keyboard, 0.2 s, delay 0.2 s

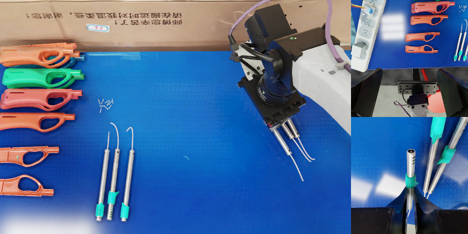R 180 780 291, -3 100 9, 88 -2 48, 8. L -354 500 237, 2 89 46, 100 0 -4, 87. Camera 817, 0 93 36, 100 0 0

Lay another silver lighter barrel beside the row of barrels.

R> a33 s13 q17 l2 x8
